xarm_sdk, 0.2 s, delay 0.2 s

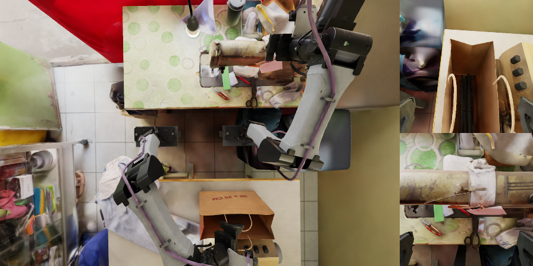R 275 -264 364, 47 2 -88, 0 -100 -2, 90. L -348 -128 357, -6 -77 -64, -100 -1 10, 90. Camera 11 2 881, -1 0 -100, -1 -100 0
right.set_servo_cartesian([274.5, -264.3, 363.7, -178.8, -28.1, -0.6])
right.set_gripper_position(850)
left.set_servo_cartesian([-348.1, -127.7, 357.3, 171.2, -49.7, -82.8])
left.set_gripper_position(850)

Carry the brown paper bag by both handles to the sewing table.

left.set_servo_cartesian([-356.9, -127.5, 356.7, 172.1, -51.4, -82.7])
